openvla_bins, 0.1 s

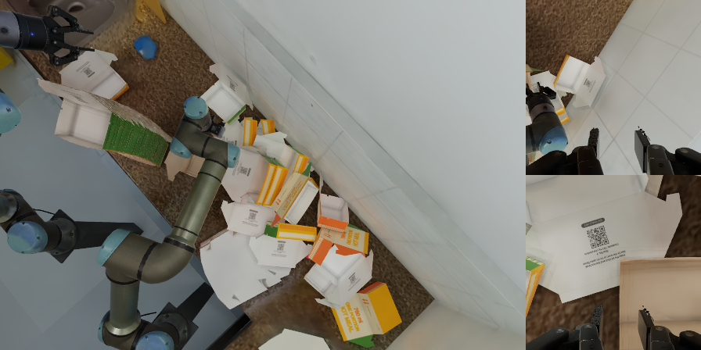R -228 -158 1425, -3 19 98, -40 90 -19, 36. L -453 -347 903, 56 -18 81, 16 -93 -32, 37. Camera 1495, 0 -14 -99

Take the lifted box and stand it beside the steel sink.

128 128 128 128 128 128 105 128 128 128 128 128 128 105
